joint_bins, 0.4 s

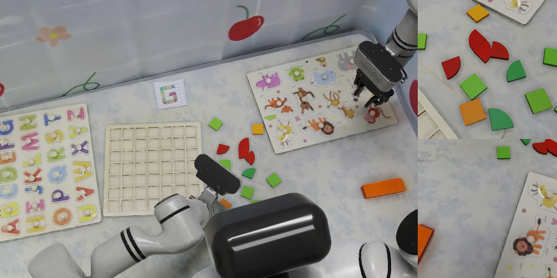R joints 52 68 -119 -34 -90 -92 59, 374 -380 132, -6 16 -98, 94 35 0, 30. L joints -35 -115 139 104 154 78 -203, 251 -19 25, 23 -33 -92, -82 -58 0, 42. Camera -47 97 1212, 36 -11 -93, -28 -96 0

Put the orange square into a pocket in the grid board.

128 128 128 128 128 128 128 120 126 128 129 125 128 126 127 167
